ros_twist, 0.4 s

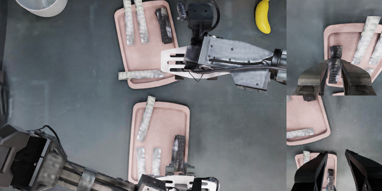R 83 -98 113, 0 0 -100, -1 -100 0, 31. L -142 -74 39, 26 -3 -96, 1 100 -3, 19. Camera -8 -11 854, 5 3 -100, 2 -100 -3

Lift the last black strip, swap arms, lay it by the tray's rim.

right_twist: {linear: {x: 0.002, y: 0.001, z: 0.003}, angular: {x: 0.01, y: 0.00, z: 0.00}}
right_gripper: {position: 0.030}
left_twist: {linear: {x: 0.001, y: 0.002, z: -0.002}, angular: {x: 0.00, y: 0.00, z: 0.00}}
left_gripper: {position: 0.014}
